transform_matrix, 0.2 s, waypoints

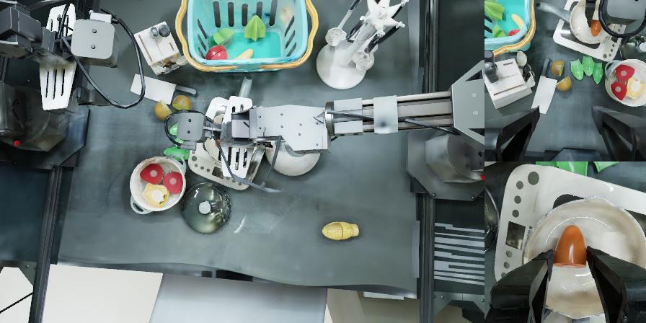R -22 40 60, 1 28 -96, 100 -2 0, 30. L 47 241 208, 3 -38 -92, -100 -7 0, 60. Camera -131 9 724, 11 0 -99, 7 -100 1
right matrix: 0.021 1.000 0.008 -0.022 0.960 -0.022 0.280 0.040 0.280 0.002 -0.960 0.060; gripper: 0.030
left matrix: 0.062 -0.998 0.026 0.047 -0.923 -0.067 -0.379 0.241 0.380 -0.001 -0.925 0.208; gripper: 0.060

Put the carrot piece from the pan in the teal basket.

right matrix: 0.044 0.999 0.015 -0.015 0.962 -0.047 0.271 0.037 0.271 0.002 -0.963 0.082; gripper: 0.000
left matrix: 0.062 -0.998 0.026 0.046 -0.923 -0.067 -0.379 0.241 0.380 0.000 -0.925 0.208
